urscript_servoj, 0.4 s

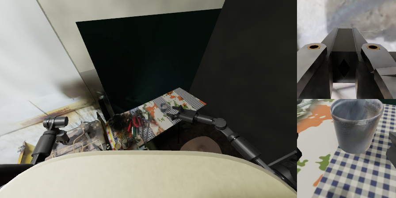R joints -77 58 63 -82 94 36 -68, 605 -171 59, 56 72 -41, 78 -62 -2, 76. L joints -101 -83 76 -75 11 84 15, 417 683 -134, 0 27 -96, -1 -96 -27, 0. Torso joints 214. Base. Camera 115 -1 719, 68 0 -73, 0 -100 0
servoj([-1.3418, 1.0126, 1.1032, -1.4382, 1.6358, 0.6317, -1.1847]) # right
rq_move(5) # right
servoj([-1.7691, -1.4465, 1.3196, -1.3104, 0.1977, 1.4653, 0.2691]) # left
rq_move(255) # left
set_torso([0.214])
set_base([0.000, 0.000, 0.0000])

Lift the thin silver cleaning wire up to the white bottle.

servoj([-1.3328, 0.9618, 1.0517, -1.7603, 1.3275, 0.6255, -0.9226]) # right
rq_move(31) # right
servoj([-1.7696, -1.4454, 1.3197, -1.3086, 0.1968, 1.4631, 0.2690]) # left
set_base([0.000, 0.000, -0.0027])
